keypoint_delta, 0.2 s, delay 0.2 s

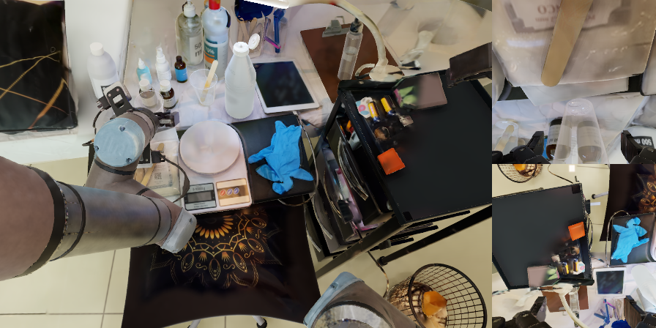R 336 329 332, -2 87 50, -100 2 -8, 87. L -214 690 528, -6 68 73, -100 0 -9, 88. Camera 752, 4 87 49, 100 -4 0

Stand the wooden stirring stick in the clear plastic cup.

L505435447500499500500499500
